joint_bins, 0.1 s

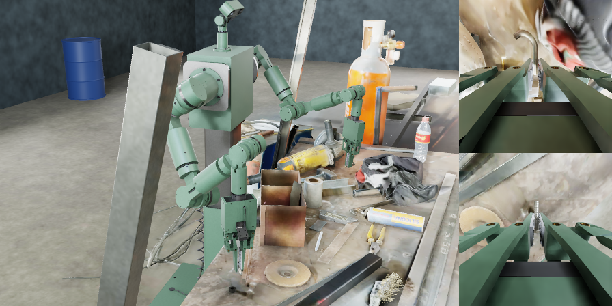R joints 124 -63 103 93 19 -132 -137, 344 -682 100, 0 0 -100, -83 -56 0, 7. L joints -129 -106 111 -73 0 118 -74, 554 298 82, -5 5 -100, 74 -67 -7, 8. Torso joints 355. Base. Camera 717 -1845 892, -31 89 -34, 95 33 0

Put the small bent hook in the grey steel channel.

130 127 125 130 129 125 128 4 128 128 128 128 128 128 128 3 128 128 128 128
